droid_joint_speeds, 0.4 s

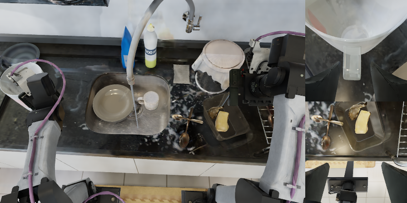R joints -10 86 110 -87 -4 -10, 276 -272 306, 47 0 -88, 2 -100 1, 87. L joints 20 72 52 -15 -27 -17, 315 415 185, 54 67 -50, 78 -62 0, 50. Camera -32 0 849, 48 1 -88, 4 -100 1

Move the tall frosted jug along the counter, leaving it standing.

[0.00, 0.00, 0.00, 0.00, 0.00, 0.00, 0.00, 0.00, 0.01, 0.01, -0.02, 0.00, 0.00, 1.00]
